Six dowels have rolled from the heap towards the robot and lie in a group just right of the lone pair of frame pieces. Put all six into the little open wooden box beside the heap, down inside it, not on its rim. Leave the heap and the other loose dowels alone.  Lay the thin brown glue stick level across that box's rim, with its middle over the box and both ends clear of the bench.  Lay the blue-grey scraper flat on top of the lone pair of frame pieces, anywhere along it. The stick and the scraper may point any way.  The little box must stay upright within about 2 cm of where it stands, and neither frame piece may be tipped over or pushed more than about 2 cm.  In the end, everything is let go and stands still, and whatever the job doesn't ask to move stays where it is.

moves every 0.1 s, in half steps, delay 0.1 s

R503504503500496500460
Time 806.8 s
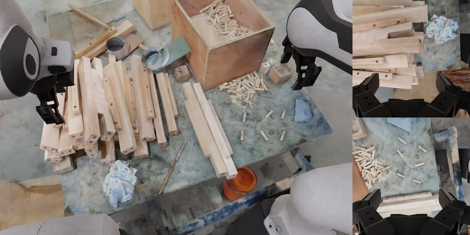C561 R575648362499600500514500401085e594564246 L425647339499600503517503402085e446564220

R504506506500492500460
R514532515500480500460
R520556523501470498460
R524592531500464500467
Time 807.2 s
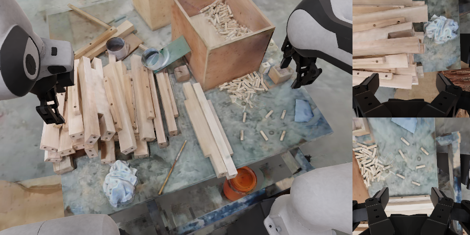C561 R577652364499600500525500403058e594563249 L425647339499600503517503402085e446564220

R523606533500460500476
R525622533500460500485
R527630534503458499495
R524630531502462501500
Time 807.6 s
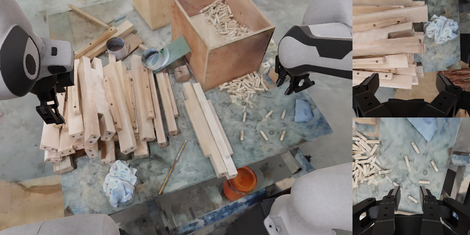C561 R582675370500600499553500415029e594558266 L425647339499600503517503402085e446564220

R521626528502468501500
R512608521500478500500
R506594513500488500500
R501560509
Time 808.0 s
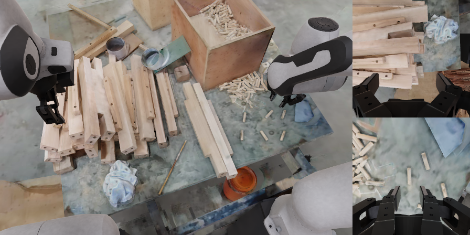C561 R586701374500600500569500428030e591556292 L425647339499600503517503402085e446564220

R500538506
R499512502
R500504500
hold
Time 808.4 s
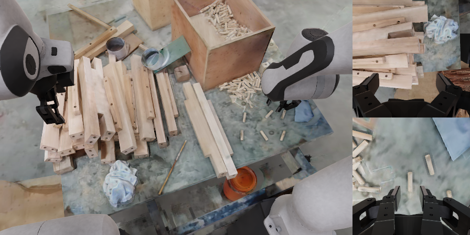C561 R586708375500600500570500429030e588558302 L425647339499600503517503402085e446564220

hold
R500512500
R500524500
R499544502
R499552502
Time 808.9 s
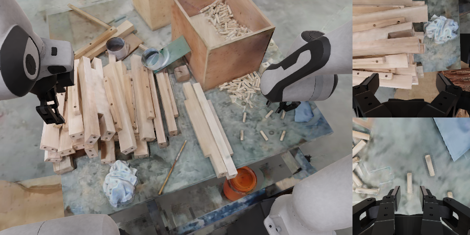C561 R587711375500600500570500429030e587559305 L425647339499600503517503402085e446564220

R499546504
R499536504
R499518504
R499512502
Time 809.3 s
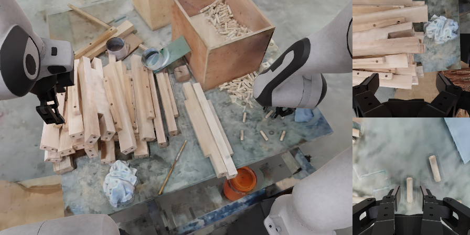C561 R586719375500600500570500429030e583562314 L425647339499600503517503402085e446564220

R499504502500500500470
R500504500500500500470
R500502500500500500474
R500502500500500500483
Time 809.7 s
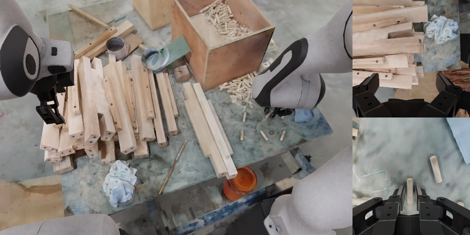C561 R586720375500600500570500429013e583563315 L425647339499600503517503402085e446564220

R500502500500500500491
R500502500500500500492
R499490502500500500492
R501476503
R509450518500504500492
R515434532500508500492
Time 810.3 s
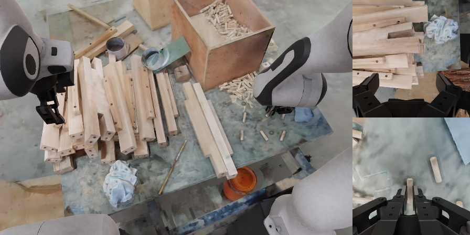C561 R587717376500600500570500428008e584562313 L425647339499600503517503402085e446564220

R530440564498514499492
R538454586498520499492
R547480603498522499492
R546496605498522499492
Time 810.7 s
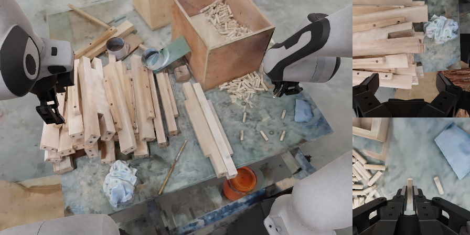C561 R593705391500600501560501420008e586561310 L425647339499600503517503402085e446564220

R544504605498522499492
R542502604498522499492
R532500582497518501492
R526502563498514499492
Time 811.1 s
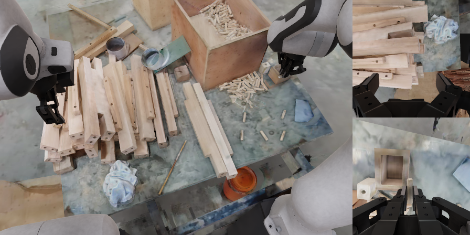C561 R602706412500600500547500412008e585567324 L425647339499600503517503402085e446564220

R513502531500508500492
R505502512
hold
hold
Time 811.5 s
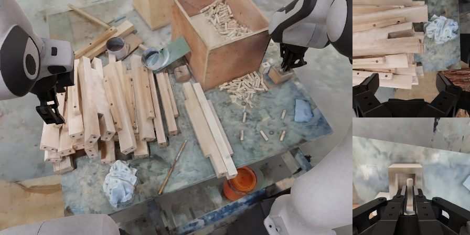C561 R605706418500600500542500409008e585571329 L425647339499600503517503402085e446564220

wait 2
R501502503
R501508504
R501508503
R501508503
R499502502500500500514
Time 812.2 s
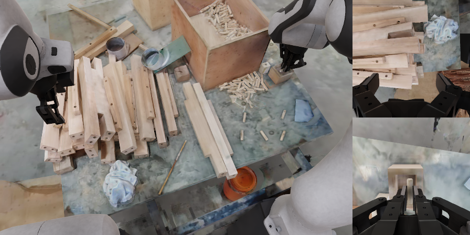C561 R605707419500600500542500409008e585571330 L425647339499600503517503402085e446564220

R499502502500500500511
R500502500500500500510
hold
hold
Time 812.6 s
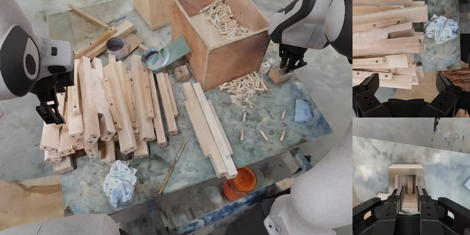C561 R605708419500600500542500409019e585571330 L425647339499600503517503402085e446564220

hold
hold
R500496494500498500500
R499492485500494500500
R493488443500478500511
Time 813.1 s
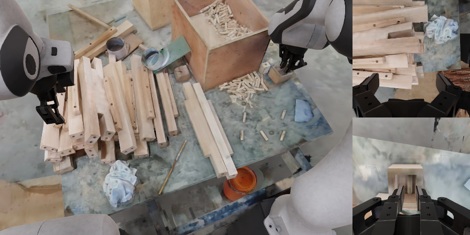C561 R605707418500600500543500410019e585570329 L425647339499600503517503402085e446564220

R490490408500464500511
R483502369500452500508
R483514356503444499500
R483524362503448499500
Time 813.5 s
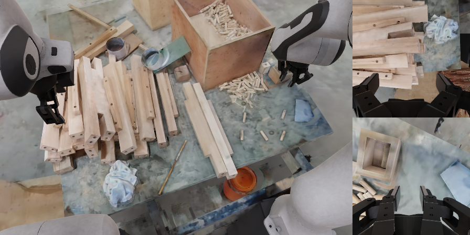C561 R602707398500600499569500427030e587564318 L425647339499600503517503402085e446564220

R485524376502452501500
R492516422500468500500
R496510455500484500500
R498504487501492498500
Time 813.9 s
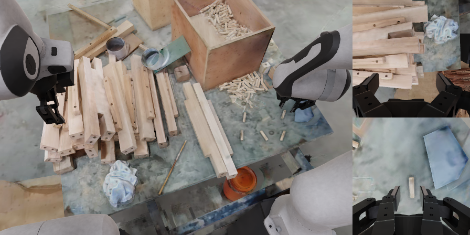C561 R599712375500600500587500450030e589559307 L425647339499600503517503402085e446564220

R499502496
hold
hold
hold
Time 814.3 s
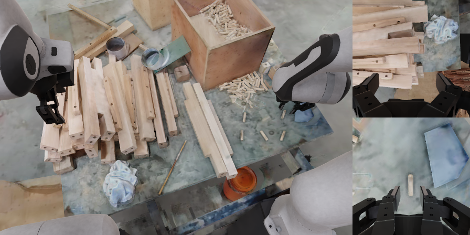C561 R599712375500600500588500452030e589559307 L425647339499600503517503402085e446564220

R501510498
R501522498
R502536501
R499540502
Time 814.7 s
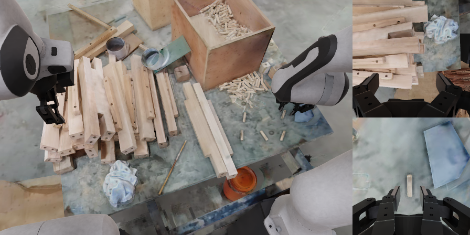C561 R599715374501600500588499452030e589560309 L425647339499600503517503402085e446564220

R499528504
R499514504
R499504502501500503470
R500502500499500502470
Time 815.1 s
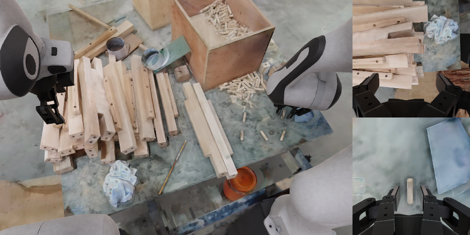C561 R599720374500600500588500452028e588563316 L425647339499600503517503402085e446564220

R500502500500500500473
R499502502500500500483
R499502502500500500491
R499502502500500500492
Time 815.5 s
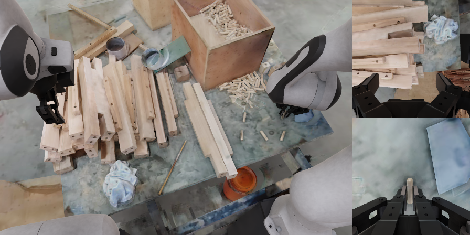C561 R599720374500600500588500452008e588563315 L425647339499600503517503402085e446564220

R500502500500500500492
R499488502
R499476502
R502450520500508500492
R504434535500516500492
R506438571500526500492
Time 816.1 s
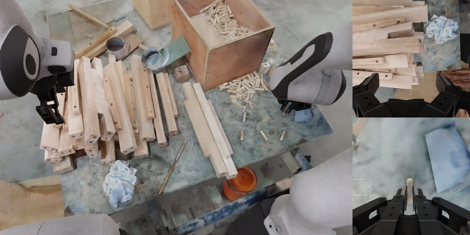C561 R600713377500600501586501448008e589561312 L425647339499600503517503402085e446564220

R508452593498536499492
R508480612498540499492
R509496616498542499492
R509506614498542499492
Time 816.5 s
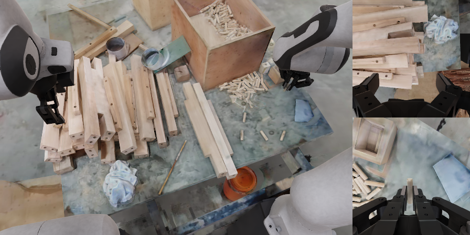C561 R602705398500600501568501427008e588562314 L425647339499600503517503402085e446564220

R508504612497542501492
R506504592499534502492
R505506569500524500492
R504508533498514499492
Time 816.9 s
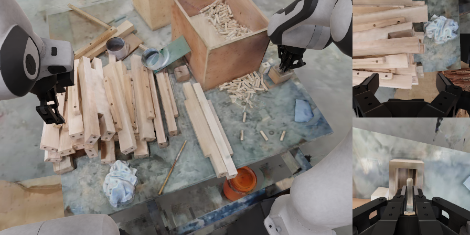C561 R603707419500600500546500411008e586570329 L425647339499600503517503402085e446564220

R500502513
R499498502500502500514
R500498500502500501511
R499498497500500500510
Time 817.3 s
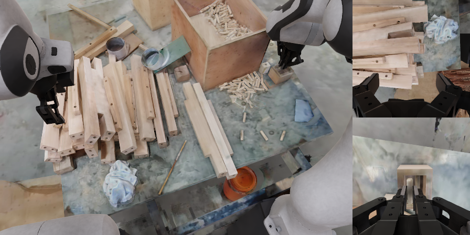C561 R604708422500600500542500409013e585573332 L425647339499600503517503402085e446564220

hold
hold
hold
hold
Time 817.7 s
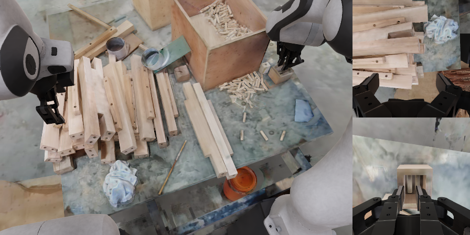C561 R604708422500600500542500409019e585573332 L425647339499600503517503402085e446564220

hold
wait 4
R501496492500498500500
R502492482500494500500
R495490444502482501511
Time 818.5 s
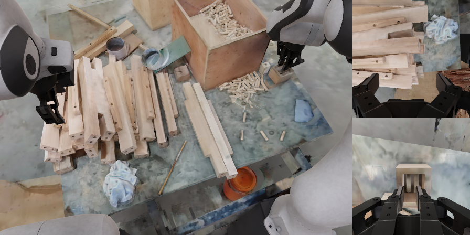C561 R604707421500600499543499410019e585571330 L425647339499600503517503402085e446564220

R490490413502470501511
R462496389502460501508
R442498393502456501500
R415502405502454501500
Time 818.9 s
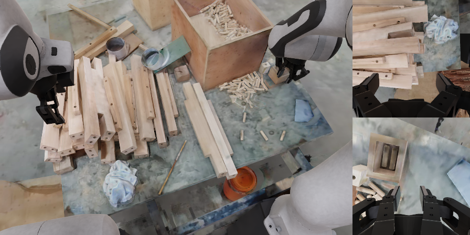C561 R598705402500600500564500423030e586564319 L425647339499600503517503402085e446564220

R406502415500452500500
R398508425501452498500
R394516430502454501500
R406526432502458501500
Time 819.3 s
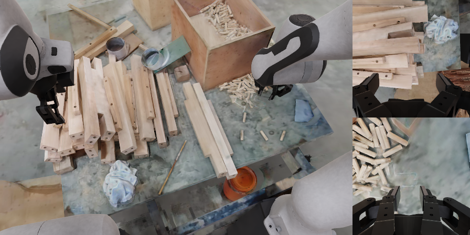C561 R577707384500600499587499451030e584560307 L425647339499600503517503402085e446564220

R420526436502462501500
R452518459502474501500
R474512475502486501500
R496506494
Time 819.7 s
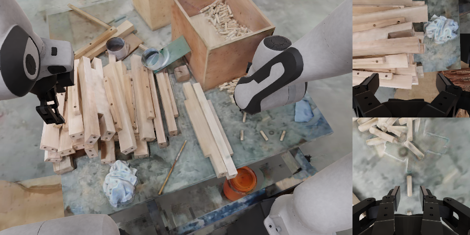C561 R563712372500600500596500474030e581559305 L425647339499600503517503402085e446564220

hold
hold
hold
hold
hold
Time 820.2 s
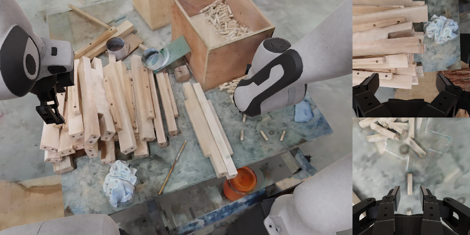C561 R562712372500600500597500475030e581559305 L425647339499600503517503402085e446564220

hold
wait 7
R500510500
R500522500
R500536500
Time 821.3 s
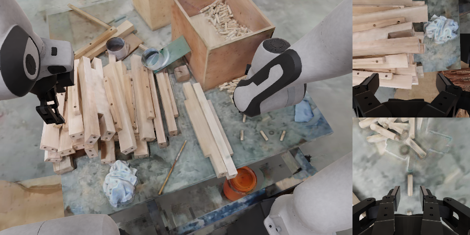C561 R562713372500600500597500475030e580560307 L425647339499600503517503402085e446564220

R499540502
R499526502
R499514502
R500502500500500500470
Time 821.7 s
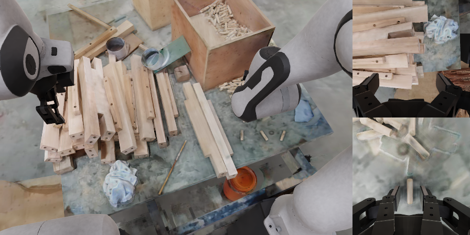C561 R562720372500600500597500475030e578563314 L425647339499600503517503402085e446564220

R500500500500500500470
R500500500500500500473
R500500500500500500483
R500500500500500500491
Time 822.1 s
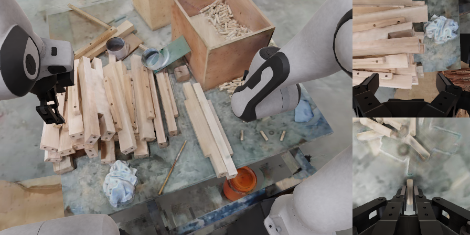C561 R562720372500600500597500475008e578563314 L425647339499600503517503402085e446564220

R500500500500500500492
R500488500500502500492
R502474501
R514448515498508499492
R529434526498516499492
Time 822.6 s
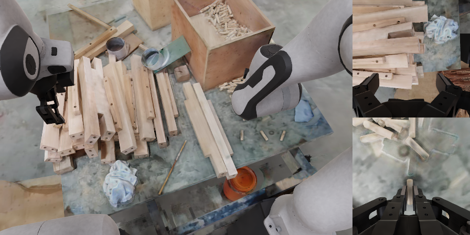C561 R563717373500600500596500473008e579562312 L425647339499600503517503402085e446564220

R556440556500528500492
R573452574500538500492
R586478586498544499492
R584492590498546499492
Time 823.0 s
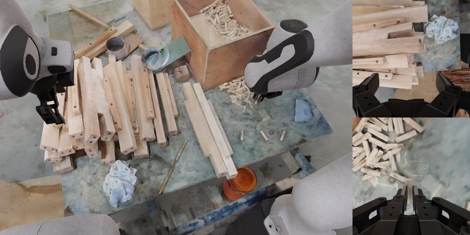C561 R575705385499600501587501450008e584560307 L425647339499600503517503402085e446564220

R582506592498546499492
R582504592498546499492
R577500594498546499492
R572500595498544499492
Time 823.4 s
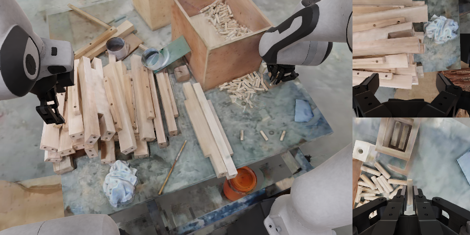C561 R593706405500600500563500423008e585565319 L425647339499600503517503402085e446564220

R553508578500534500492
R539510561500526500492
R518506529500516500492
R508502513
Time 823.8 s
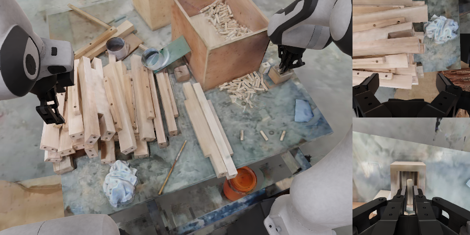C561 R604707419500600501543501410008e586571330 L425647339499600503517503402085e446564220

R500500500498502499514
R500500500498500499511
R500498500500500500510
R502498501
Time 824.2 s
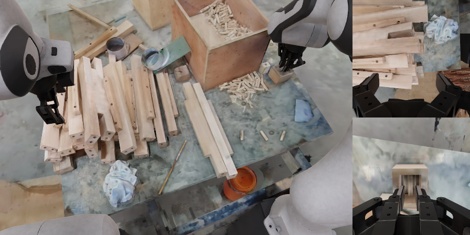C561 R604708420500600500542500409018e586572331 L425647339499600503517503402085e446564220

hold
hold
hold
R501494492500498500500
R499492485500496500500
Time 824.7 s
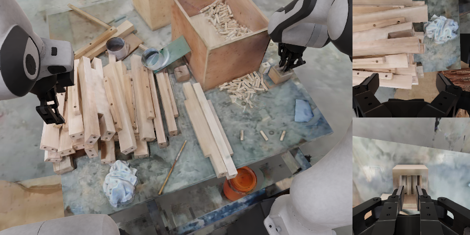C561 R604708420500600500542500409019e587571330 L425647339499600503517503402085e446564220

R493488449499488502511
R488488420499480502511
R482492385499472502508
R482498372499468502500
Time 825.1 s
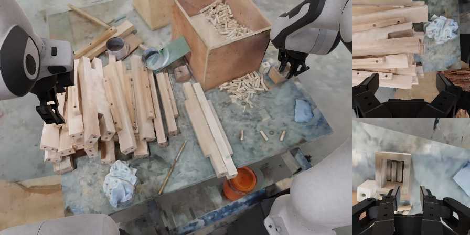C561 R603706408498600499553500415030e587566322 L425647339499600503517503402085e446564220

R482502366497466503500
R482502368497466503500
R481506370497468503500
R480516367499468504500
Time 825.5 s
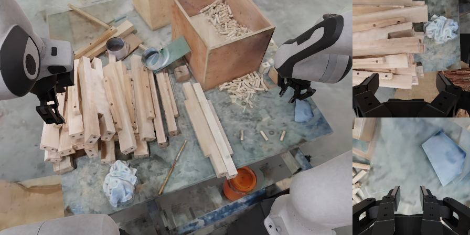C561 R598706380496600495573499431030e590559305 L425647339499600503517503402085e446564220

R484524379499470504500
R486524393499472502500
R492518432498482499500
R496512461500490500500
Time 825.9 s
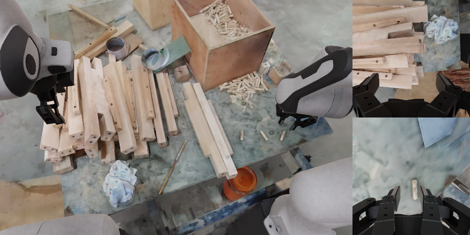C561 R594711355495600493586500448030e591556293 L425647339499600503517503402085e446564220

R501504490
hold
hold
hold
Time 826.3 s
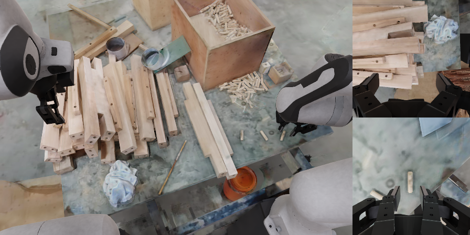C561 R594712352496600493587500451030e591556292 L425647339499600503517503402085e446564220

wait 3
R500512500
R500524500
R499536502
R499540504
R499528504
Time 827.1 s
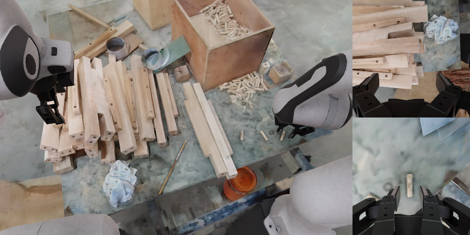C561 R594717352496600493587500451030e590557299 L425647339499600503517503402085e446564220

R499518502
R499506502500500500470
R500502500500500500470
R500502500500500500473
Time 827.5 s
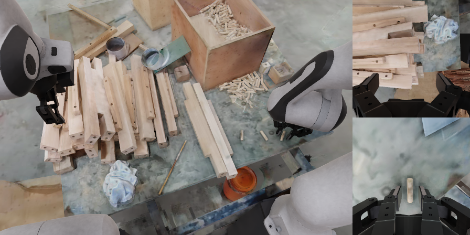C561 R594720352495600493587500451022e589559305 L425647339499600503517503402085e446564220

R500502500500500500483
R500502500500500500491
R498502499500500500492
R498502499500500500492
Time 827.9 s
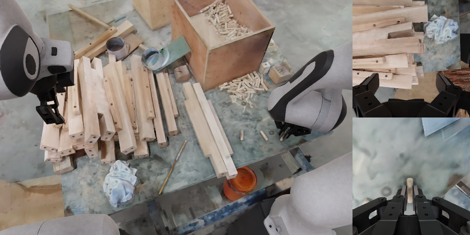C561 R594720352495600493587501451008e589559305 L425647339499600503517503402085e446564220

R500490500
R500476500
R504450520500506500492
R508436540500512500492
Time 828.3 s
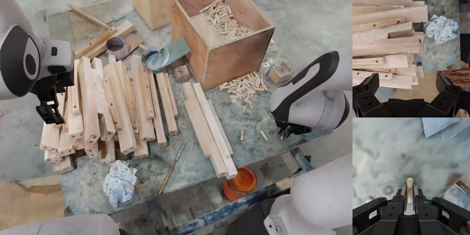C561 R594717353495600493587501451008e590558301 L425647339499600503517503402085e446564220

R514440580498522499492
R517454604498528499492
R518480626498532499492
R520496628497534501492
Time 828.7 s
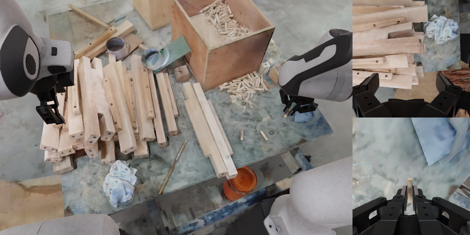C561 R598705371494600495577501436008e591557298 L425647339499600503517503402085e446564220

R519504630497532501492
R518502632498532499492
R518500628498534499492
R519504624497534501492
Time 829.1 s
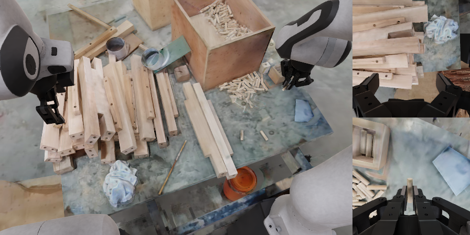C561 R602705399493600496558500418008e589564317 L425647339499600503517503402085e446564220

R516508600499526502492
R511510577499518502492
R502510539500510500492
R501504517
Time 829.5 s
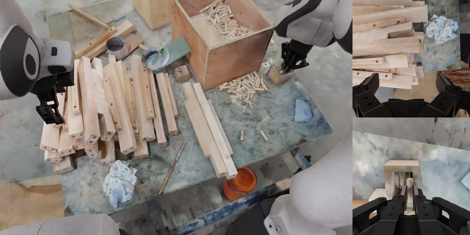C561 R605707418492600497543500410008e588571330 L425647339499600503517503402085e446564220

R500502500500502500514
R500500500500502500511
R498500499500500500510
hold
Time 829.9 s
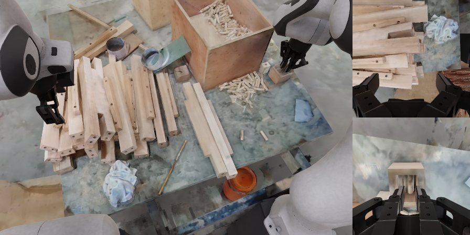C561 R605707419492600496542500409018e588572331 L425647339499600503517503402085e446564220

hold
hold
hold
R498496493500504500500
R495492488500508500500
